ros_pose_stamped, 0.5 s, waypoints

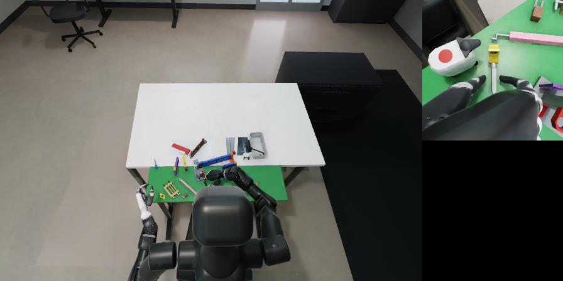R 396 28 19, -41 34 -85, 62 78 1, 20, tips 2 92 166, 2 133 184, -10 96 122, -27 101 119, -48 106 117. L 360 341 168, 82 -53 21, 42 82 40, 15, tips -4 106 163, -3 143 171, 7 110 114, 24 113 115, 42 111 114. Camera -88 40 1249, 56 -3 -83, -4 -100 1
right_pose: {position: {x: 0.3955, y: 0.0284, z: 0.0195}, orientation: {x: -0.315, y: -0.908, z: -0.094, w: 0.261}}
right_gripper: {position: 0.0200}
right_thumb: {thumb_x: 0.0024, thumb_y: 0.0923, thumb_z: 0.1660}
right_index: {index_x: 0.0016, index_y: 0.1326, index_z: 0.1845}
right_middle: {middle_x: -0.0104, middle_y: 0.0959, middle_z: 0.1216}
right_ring: {ring_x: -0.0273, ring_y: 0.1012, ring_z: 0.1193}
right_little: {little_x: -0.0478, little_y: 0.1059, little_z: 0.1175}
left_pose: {position: {x: 0.3599, y: 0.3414, z: 0.1685}, orientation: {x: 0.298, y: 0.555, z: -0.058, w: 0.774}}
left_gripper: {position: 0.0152}
left_thumb: {thumb_x: -0.0043, thumb_y: 0.1057, thumb_z: 0.1625}
left_index: {index_x: -0.0029, index_y: 0.1429, index_z: 0.1706}
left_middle: {middle_x: 0.0066, middle_y: 0.1097, middle_z: 0.1142}
left_ring: {ring_x: 0.0243, ring_y: 0.1125, ring_z: 0.1154}
left_little: {little_x: 0.0423, little_y: 0.1106, little_z: 0.1136}

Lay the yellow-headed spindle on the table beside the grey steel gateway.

right_pose: {position: {x: 0.3902, y: 0.0330, z: 0.0027}, orientation: {x: -0.311, y: -0.907, z: -0.096, w: 0.267}}
right_gripper: {position: 0.0196}
right_thumb: {thumb_x: 0.0025, thumb_y: 0.0927, thumb_z: 0.1658}
right_index: {index_x: 0.0016, index_y: 0.1321, index_z: 0.1843}
left_pose: {position: {x: 0.3600, y: 0.3414, z: 0.1685}, orientation: {x: 0.298, y: 0.555, z: -0.059, w: 0.775}}
left_gripper: {position: 0.0200}
left_thumb: {thumb_x: -0.0043, thumb_y: 0.1059, thumb_z: 0.1624}
left_index: {index_x: -0.0029, index_y: 0.1427, index_z: 0.1706}
